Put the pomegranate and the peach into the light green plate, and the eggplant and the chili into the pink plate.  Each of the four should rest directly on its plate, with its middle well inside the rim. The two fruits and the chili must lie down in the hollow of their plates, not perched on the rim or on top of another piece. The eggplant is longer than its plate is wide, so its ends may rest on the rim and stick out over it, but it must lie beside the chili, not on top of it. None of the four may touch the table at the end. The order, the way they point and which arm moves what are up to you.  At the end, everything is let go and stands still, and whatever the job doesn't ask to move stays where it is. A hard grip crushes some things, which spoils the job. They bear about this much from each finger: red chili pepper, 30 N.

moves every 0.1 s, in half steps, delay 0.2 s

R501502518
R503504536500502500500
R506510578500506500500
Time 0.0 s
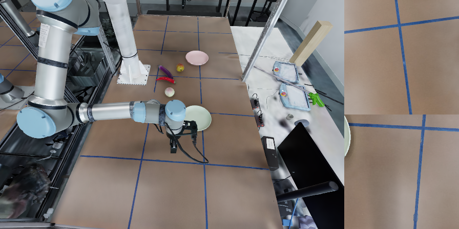C555 R493691343493600504502504400087 L524683737496600501479501402088

R508514616500510500500
R512520662498516498500
R514524695498520498500
R516528721498524498500
R515530738498528498500
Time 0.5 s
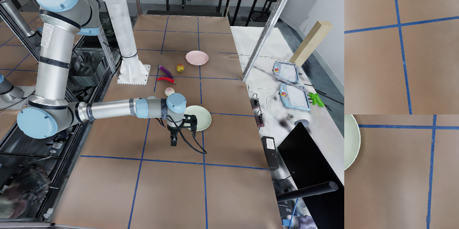C555 R494693356493600504498504400087 L524683737496600501479501402088

R516530745498532498500
R516530751498534498500
R517530753498536498500
R517532753498538496500
R515532754498540496500
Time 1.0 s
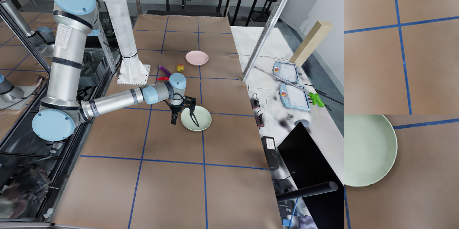C555 R497698390494600503483502402087 L524683737496600501479501402088

R515532754498542496500
R515530754498542496500
R515530754498542498500
R515530754498544498500
R515530754498544498500
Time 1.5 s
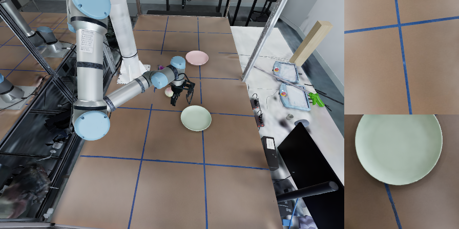C555 R500703427496600503463501407087 L524683737496600501479501402088

R514532752498544498500
R514532752498542498500
R514532752498542498500
R515532754498540498500
R515532754498538498500
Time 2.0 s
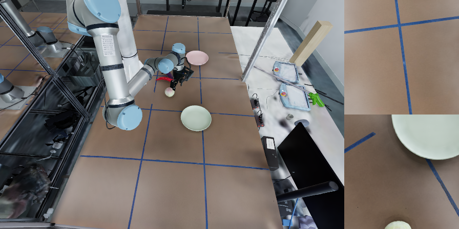C555 R503708465498600502443500418087 L524683737496600501479501402088

R515532754498536498500
R515530754498534498500
R515530754498532498500
R514530752498530498500
R514530752498528498500
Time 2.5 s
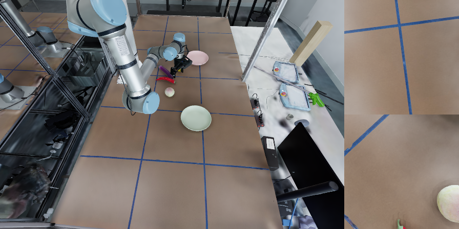C555 R505713503499600501428500431087 L524683737496600501479501402088

R514536744498520498500
R515540738498514498500
R513550706500508500500
R511558676
R507558628
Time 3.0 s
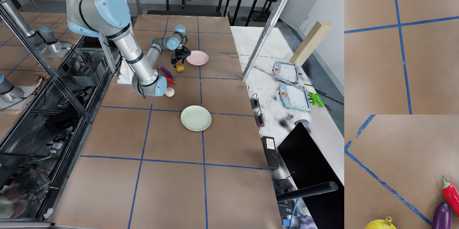C555 R508719539500600500420500441087 L524683737496600501479501402088

R505558590
R502542556
R500528532
R499514518
R499506510
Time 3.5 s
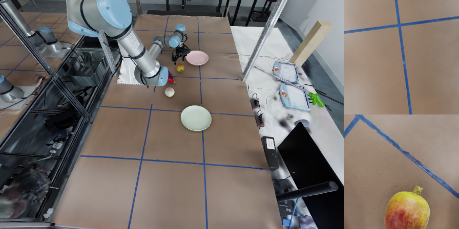C555 R509727557499600500419500442087 L524683737496600501479501402088

R498502506
R498500506
R500498504
hold
hold
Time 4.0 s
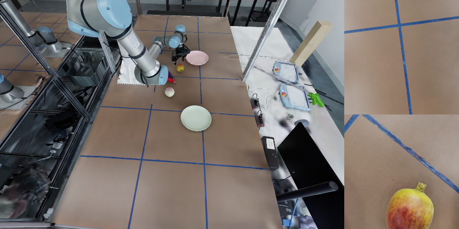C555 R509729559499600500419500442087 L524683737496600501479501402088

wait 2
R502504500
R502510498
R504518496
R504522494
R503526492
R505528490
R503530488
R503530488
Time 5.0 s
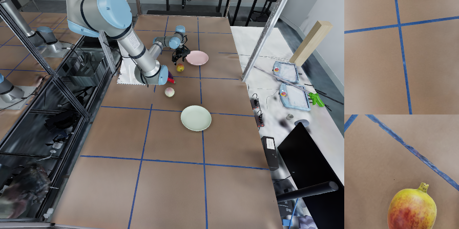C555 R510730559500600501419500442087 L524683737496600501479501402088

R503530488
R505530488
R503530490
R503530490
R503530490
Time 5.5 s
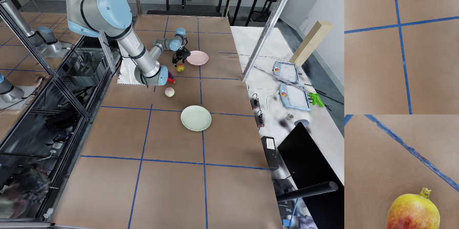C555 R510734558500600501419500442087 L524683737496600501479501402088

R503530490
R503530490
R503532490
R503530490
R503530490
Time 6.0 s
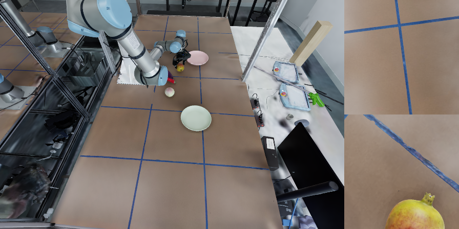C555 R511738557500600501419500442087 L524683737496600501479501402088

R501522490498500500460
R501514492498500500460
R499508492498500500460
R500502494
R500502496500500500460
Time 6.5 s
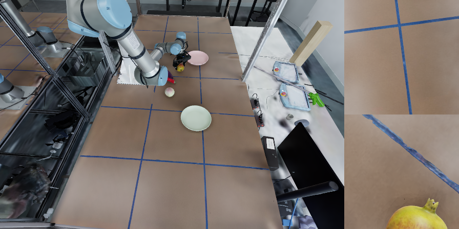C555 R512741556500600500419500442082 L524683737496600501479501402088

R498502496500500500460
R498502496500500500460
R498502496500500500460
R500502496
R500502496
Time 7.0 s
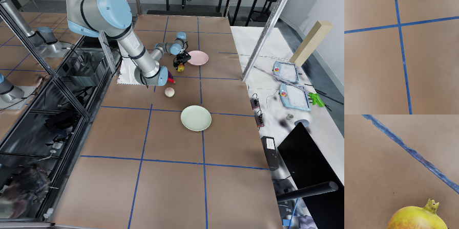C555 R512741556500600500419500442073 L524683737496600501479501402088

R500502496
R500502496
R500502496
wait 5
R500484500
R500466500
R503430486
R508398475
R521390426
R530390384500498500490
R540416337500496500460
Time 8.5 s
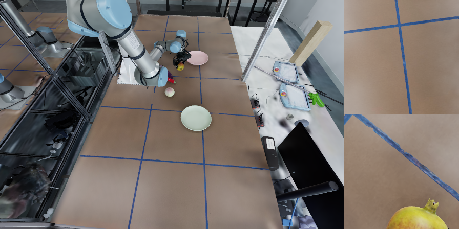C555 R511735554500600500419500442070 L524683737496600501479501402088

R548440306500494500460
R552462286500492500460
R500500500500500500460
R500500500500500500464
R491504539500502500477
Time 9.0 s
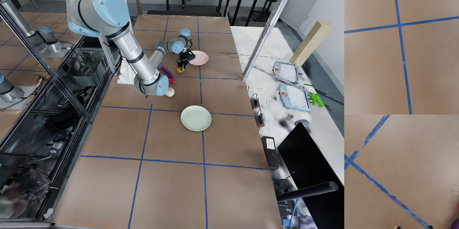C555 R517723531500600500420499440029 L524683737496600501479501402088

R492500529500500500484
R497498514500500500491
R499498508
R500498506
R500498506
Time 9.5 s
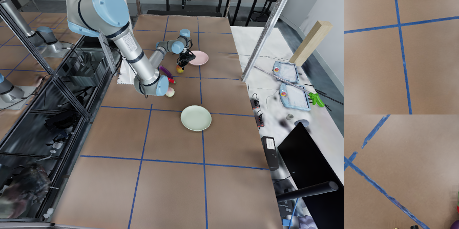C555 R517724533499600500420499440000 L524683737496600501479501402088

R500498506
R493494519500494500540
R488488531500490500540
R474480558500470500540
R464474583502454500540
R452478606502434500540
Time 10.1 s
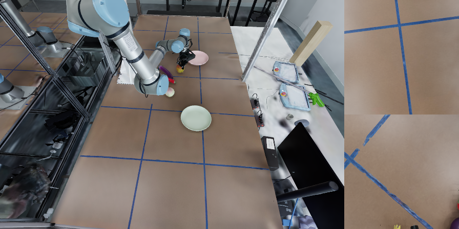C555 R516723535499600499421499439005 L524683737496600501479501402088

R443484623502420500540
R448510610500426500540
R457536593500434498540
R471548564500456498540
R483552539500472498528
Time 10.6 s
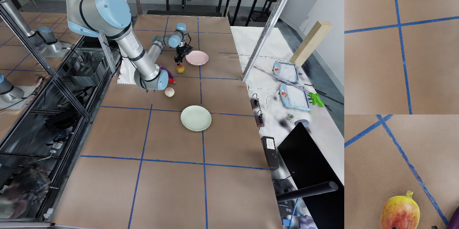C555 R509721550499600500444500417053 L524683737496600501479501402088

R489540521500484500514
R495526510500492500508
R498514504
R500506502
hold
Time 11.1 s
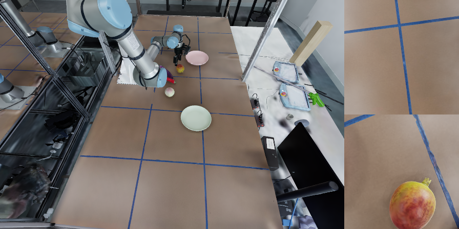C555 R506727556500600500458500409087 L524683737496600501479501402088

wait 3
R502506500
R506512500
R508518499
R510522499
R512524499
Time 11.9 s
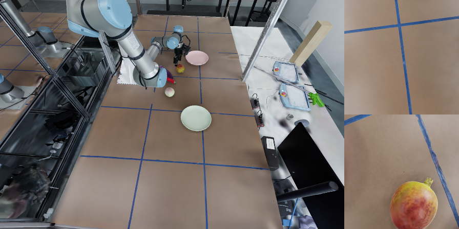C555 R507729556500600500459500409087 L524683737496600501479501402088

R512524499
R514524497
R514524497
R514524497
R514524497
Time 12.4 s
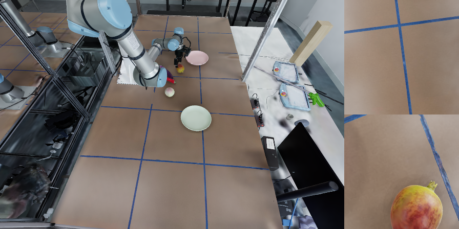C555 R508732556500600500459500409087 L524683737496600501479501402088

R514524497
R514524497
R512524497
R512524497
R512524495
